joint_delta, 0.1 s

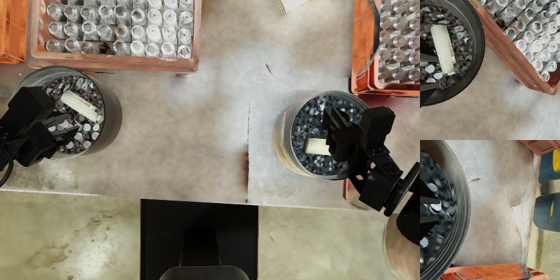R joints -9 -92 56 -134 -84 3 -35, 349 -303 158, 66 12 -74, 18 -98 0, 15. L joints 18 77 15 -140 69 72 -9, 317 289 230, 27 -30 -91, -74 -67 0, 26. Camera 301 15 867, -2 -4 -100, 1 -100 4

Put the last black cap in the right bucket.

R499500500500497504501515 L500500500500500500500499
